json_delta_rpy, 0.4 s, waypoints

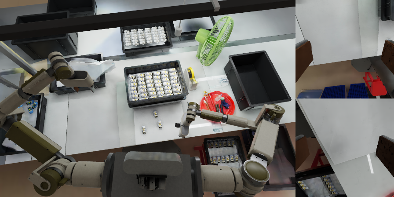R 292 -213 75, -1 0 -100, 98 -17 -1, 84. L 418 379 456, 2 0 -100, 0 -100 0, 84. Camera 40 7 1273, 38 3 -93, 3 -100 -2

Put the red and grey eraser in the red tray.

{"right": {"position": {"x": 51.2, "y": -38.5, "z": -10.0}, "rotation": {"roll": -0.2, "pitch": -0.3, "yaw": -30.3}}, "left": {"position": {"x": -0.1, "y": -0.1, "z": 0.0}}}
